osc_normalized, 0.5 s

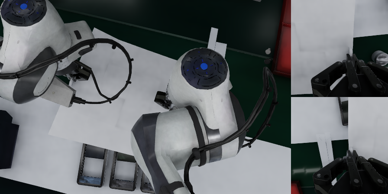R 483 -68 162, -2 -1 -100, 7 100 -1, 9. L 506 229 158, -4 1 -100, 11 99 1, 8. Camera 346 -15 898, 20 5 -98, 24 -97 0

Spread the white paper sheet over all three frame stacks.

[-0.250, -0.076, 0.002, 0.006, -0.002, 0.090, 1.00, -0.351, -0.070, 0.005, -0.001, -0.012, 0.084, 0.99]
